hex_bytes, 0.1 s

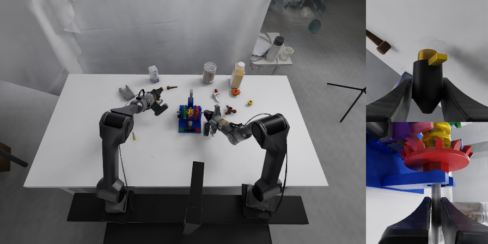R 136 856 581, -49 36 79, 2 -90 43, 10. L -148 879 709, 9 68 73, -77 51 -38, 28. Camera 927, 1 85 52, 100 -2 0

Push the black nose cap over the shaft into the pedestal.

800800800800800800FFF8597F97D8845878748FFF
